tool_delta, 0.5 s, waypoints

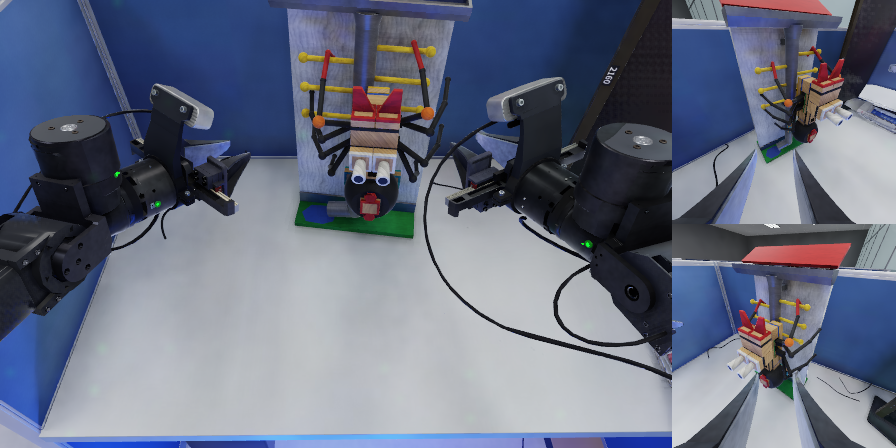R 159 341 411, -45 19 87, 89 -3 46, 35. L -123 375 433, 62 21 76, 77 -1 -63, 36. Camera 703, 1 76 65, 100 -1 0

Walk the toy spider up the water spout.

R500499484497497505501 L500500500500500500501
